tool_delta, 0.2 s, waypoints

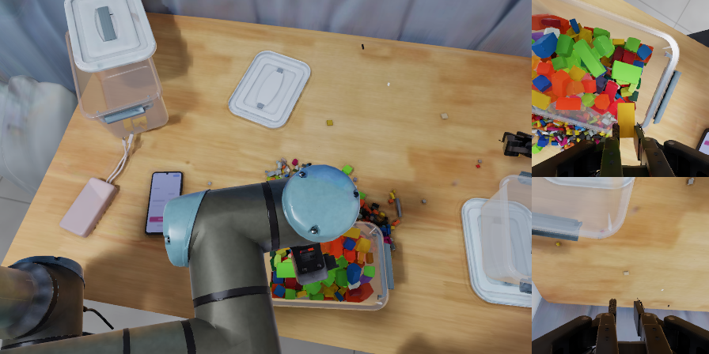R 505 603 360, 2 70 71, -100 0 3, 22. L 32 616 172, -7 98 18, -96 -2 -26, 19. Camera 804, 0 91 41, 100 0 0

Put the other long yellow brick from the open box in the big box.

R500500500500500500501 L469502504500503499482
